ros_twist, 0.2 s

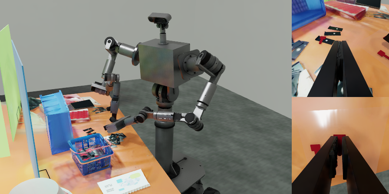R 338 -181 32, 7 -9 -99, -74 -67 1, 7. L 470 -95 51, 11 -89 -45, -99 -14 3, 0. Base. Camera 1478 1183 840, -68 -64 -34, -68 73 0

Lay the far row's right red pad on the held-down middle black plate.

right_twist: {linear: {x: 0.210, y: -0.059, z: 0.034}, angular: {x: 0.02, y: -0.01, z: -0.52}}
right_gripper: {position: 0.005}
left_twist: {linear: {x: 0.000, y: 0.000, z: 0.000}, angular: {x: 0.00, y: 0.00, z: 0.00}}
left_gripper: {position: 0.000}
cmd_vel: {linear: {x: 0.000, y: 0.000}, angular: {z: 0.00}}
